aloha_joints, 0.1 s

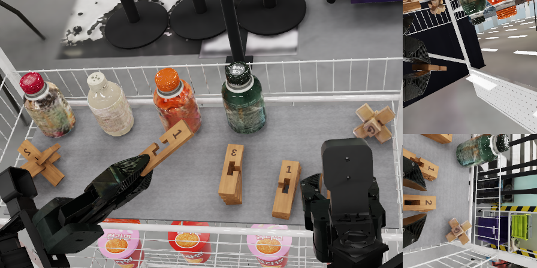R joints -15 -46 43 -105 -64 21 -38, 550 -207 62, 82 8 -57, 10 -100 -1, 36. L joints -24 31 -54 -63 107 15 -58, 506 39 163, 48 -79 37, -41 17 90, 8. Camera 151 -202 733, 56 24 -79, 14 -97 -19
[-0.413, 0.536, -0.937, -1.102, 1.869, 0.267, -1.011, 0.08, -0.260, -0.805, 0.756, -1.825, -1.124, 0.375, -0.657, 0.38]

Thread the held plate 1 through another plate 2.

[-0.413, 0.536, -0.937, -1.102, 1.869, 0.267, -1.011, 0.00, -0.250, -0.778, 0.775, -1.784, -1.087, 0.347, -0.652, 0.38]
